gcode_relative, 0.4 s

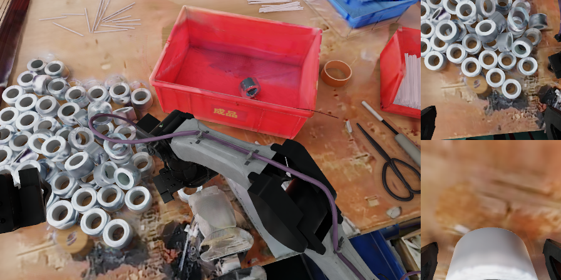R 341 45 14, -10 -3 -99, 32 -95 0, 89. L 273 289 311, 46 -1 -89, -1 -100 1, 90. Camera 100 37 702, 46 -9 -88, -20 -98 0

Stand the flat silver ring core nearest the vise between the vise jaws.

T1 G91 G1 X0.3 Y0.2 Z0.4 A0.0 B0.0 C0.0 S89.5
